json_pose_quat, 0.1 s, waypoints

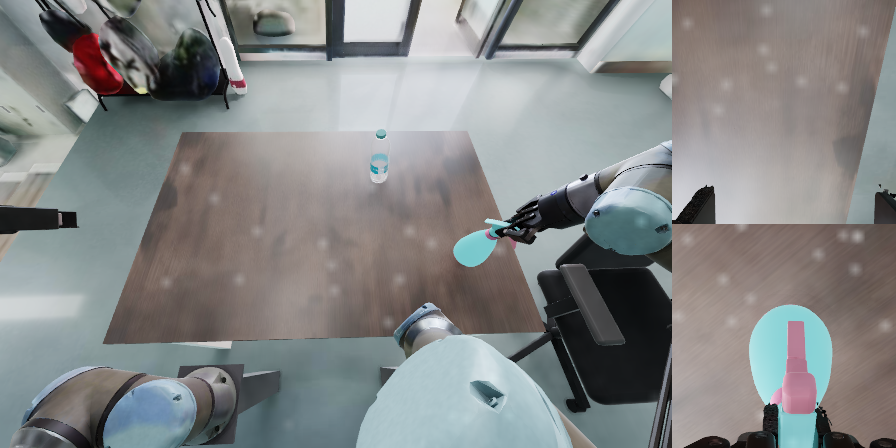R 349 -426 221, 17 20 -97, -78 62 0, 20. L 272 414 426, 48 -1 -88, -1 100 -1, 87. Camera 81 -4 754, 48 -3 -88, -3 -100 2
{"right": {"position": [0.349, -0.426, 0.221], "rotation": [0.119, -0.430, 0.893, 0.055], "gripper": 0.020}, "left": {"position": [0.272, 0.414, 0.426], "rotation": [0.248, -0.005, 0.969, -0.006], "gripper": 0.087}}

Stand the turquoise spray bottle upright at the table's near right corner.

{"right": {"position": [0.342, -0.490, 0.212], "rotation": [0.116, -0.431, 0.893, 0.059], "gripper": 0.000}, "left": {"position": [0.273, 0.414, 0.427]}}
